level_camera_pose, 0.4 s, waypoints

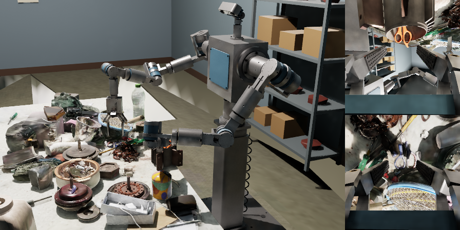R -315 837 1985, -1 100 1, -100 -1 5, 69. L -33 771 1768, 16 34 93, -98 -5 19, 75. Camera 909, 0 34 94, 100 0 0
R421709746499600501400499505069 L492693692516534593402495519075

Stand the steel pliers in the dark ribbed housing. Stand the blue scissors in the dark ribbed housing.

L491681676516552584416462539076
